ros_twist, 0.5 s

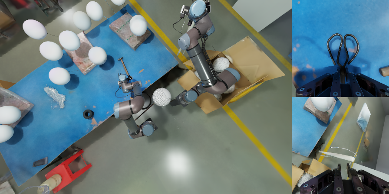R 505 -545 698, 31 -53 -79, 39 -68 62, 21. L 590 169 38, 0 0 -100, 88 -47 0, 17. Camera 134 157 1486, 12 -5 -99, -61 -79 -4

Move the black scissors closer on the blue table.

right_twist: {linear: {x: 0.000, y: 0.000, z: 0.000}, angular: {x: 0.00, y: 0.00, z: 0.00}}
right_gripper: {position: 0.021}
left_twist: {linear: {x: 0.000, y: -0.001, z: -0.038}, angular: {x: 0.00, y: 0.00, z: 0.00}}
left_gripper: {position: 0.000}
